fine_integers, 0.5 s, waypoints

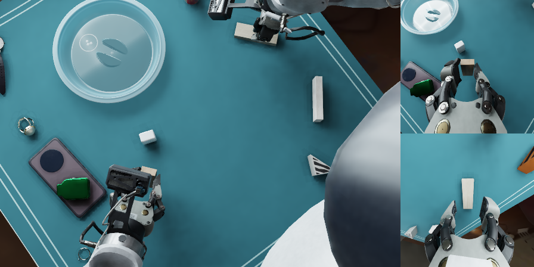R 434 -224 55, 16 14 -98, 67 -75 1, 56. L 310 139 76, 53 -61 -59, -76 -65 -2, 29. Camera 197 97 1015, 13 -10 -99, -59 -81 0
43375,-22353,5527,-28526,-10906,-3111,5612,31004,13863,7641,22804,-10691,11657,2875

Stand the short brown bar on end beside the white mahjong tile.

43394,-22350,5543,-28525,-10906,-3111,5716,33731,10757,6516,23162,-4539,17068,0
